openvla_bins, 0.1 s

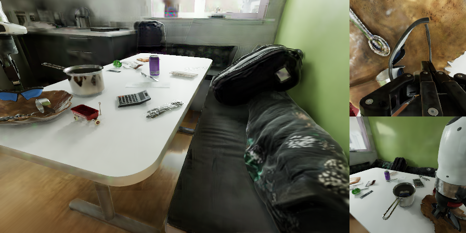R -565 -104 610, 6 92 39, -64 -27 72, 4. Camera 324, 3 -87 -50

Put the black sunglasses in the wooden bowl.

126 133 128 128 125 125 1
